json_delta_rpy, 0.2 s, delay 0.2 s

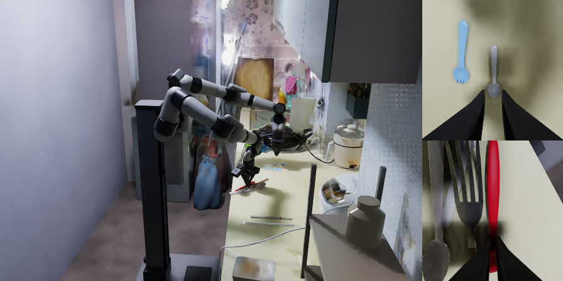R 391 -17 12, -1 2 -100, -76 65 1, 6. L 548 245 79, -1 1 -100, 2 100 1, 19. Base. Camera 377 -1773 882, -9 93 -34, 100 10 0

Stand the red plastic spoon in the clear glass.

{"right": {"position": {"x": 1.4, "y": -0.7, "z": 40.5}, "rotation": {"roll": -0.1, "pitch": -0.1, "yaw": 0.1}, "grip": 0.00}, "left": {"grip": 0.22}}
